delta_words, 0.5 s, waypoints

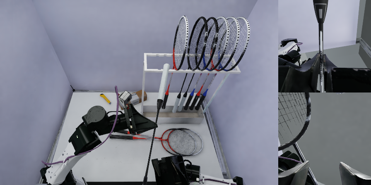R 84 537 143, -41 -86 -31, 90 -44 3, 55. L 61 517 269, 96 -10 24, -6 -98 -17, 7. Camera 1129, 1 78 62, 100 -2 0

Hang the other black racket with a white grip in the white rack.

R right 24 up 2 near 46 tipaway 10 ccw 1 tipleft 6 open 1 L up 51 away 8 tipnear 12 ccw 10 tipright 12 close 7
